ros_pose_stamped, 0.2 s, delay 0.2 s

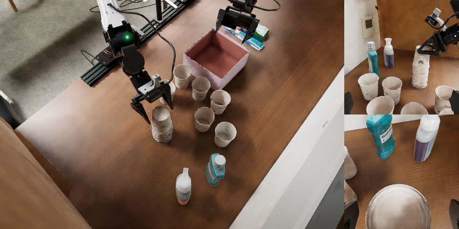R 400 -414 177, 79 -19 -59, -23 -97 1, 82. L 406 -70 249, 25 -97 -2, -97 -25 3, 92. Camera 665 -661 871, -30 35 -89, 76 65 0
right_pose: {position: {x: 0.3996, y: -0.4136, z: 0.1767}, orientation: {x: 0.885, y: -0.100, z: 0.452, w: 0.055}}
right_gripper: {position: 0.0816}
left_pose: {position: {x: 0.4063, y: -0.0697, z: 0.2494}, orientation: {x: 0.568, y: -0.430, z: 0.549, w: 0.438}}
left_gripper: {position: 0.0915}

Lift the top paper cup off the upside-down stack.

right_pose: {position: {x: 0.4006, y: -0.4119, z: 0.1731}, orientation: {x: 0.886, y: -0.107, z: 0.448, w: 0.059}}
right_gripper: {position: 0.0809}
left_pose: {position: {x: 0.4064, y: -0.0697, z: 0.2493}, orientation: {x: 0.568, y: -0.430, z: 0.549, w: 0.437}}
left_gripper: {position: 0.0925}
